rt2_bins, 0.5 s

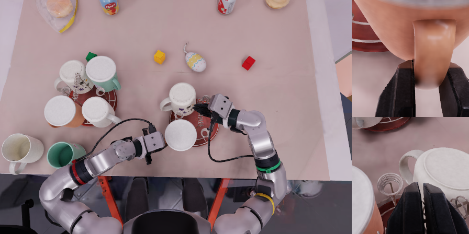R 346 -89 171, 39 82 -41, 91 -42 2, 4. L 256 13 69, 24 -73 -65, -96 -29 -3, 16. Camera 137 -5 853, 26 -3 -97, -2 -100 2

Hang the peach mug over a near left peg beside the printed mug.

0 128 128 128 128 128 128 246 128 129 128 128 128 129 153
